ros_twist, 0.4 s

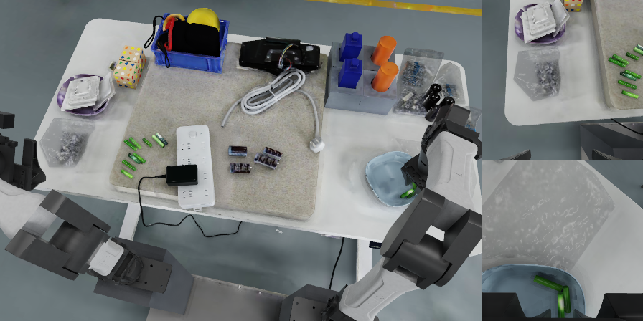R 343 -383 40, 10 -34 -94, -76 -63 15, 27. L 115 467 173, 56 -1 -83, 1 -100 1, 73. Camera -59 -45 873, 41 10 -91, 23 -97 0

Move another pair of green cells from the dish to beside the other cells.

right_twist: {linear: {x: -0.003, y: 0.001, z: -0.026}, angular: {x: 0.02, y: 0.07, z: 0.00}}
right_gripper: {position: 0.027}
left_twist: {linear: {x: 0.000, y: 0.000, z: 0.000}, angular: {x: 0.00, y: 0.00, z: 0.00}}
left_gripper: {position: 0.073}
